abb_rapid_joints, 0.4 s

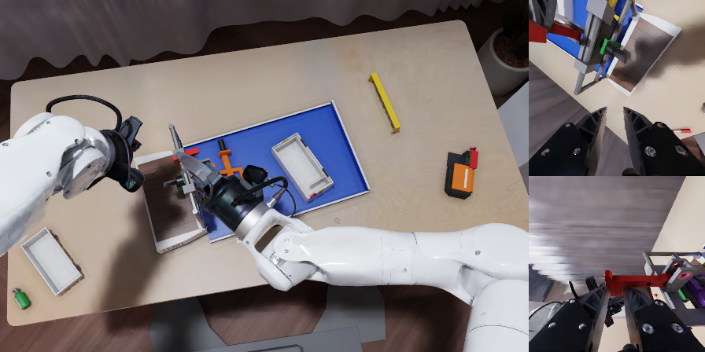R joints -36 -56 -1 -110 152 -39 11, 462 122 258, 77 63 0, 0 1 -100, 20. L joints -42 -52 65 -97 -14 -9 -34, 512 227 218, 36 -12 -93, -59 74 -32, 22. Camera 172 15 999, 31 -4 -95, -14 -99 0
T_ROB_R: MoveAbsJ [-36.1,-56.4,-0.6,-109.8,151.8,-39.3,11.2], vmax, fine, tool0;
T_ROB_R: g_MoveTo 19.5;
T_ROB_L: MoveAbsJ [-42.4,-52.2,65.0,-96.9,-14.2,-9.1,-33.9], vmax, fine, tool0;
T_ROB_L: g_MoveTo 21.7;

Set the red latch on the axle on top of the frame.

T_ROB_R: MoveAbsJ [-38.3,-56.7,0.6,-108.5,149.8,-38.1,11.0], vmax, fine, tool0;
T_ROB_R: g_MoveTo 0.0;
